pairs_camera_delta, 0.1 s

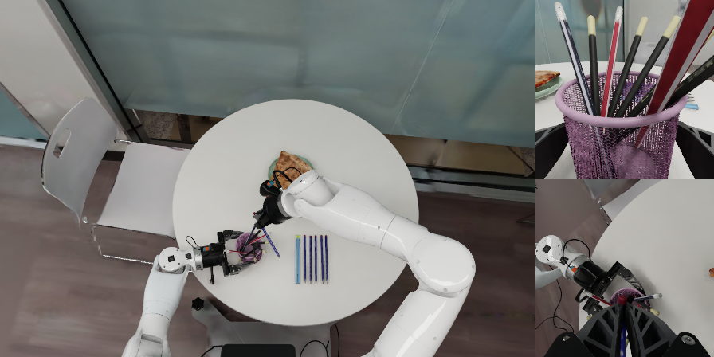R -32 109 1098, -54 28 79, 61 -52 60, 6. L -65 237 1278, 96 -14 23, 23 86 -45, 86. Camera 1296, -2 -46 -89

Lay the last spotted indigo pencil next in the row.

R: position x=+51 y=+18 z=+24 rotation rx=-0.8 ry=+8.3 rz=+6.4 grip=-6 | L: position x=+0 y=+0 z=+0 grip=-41
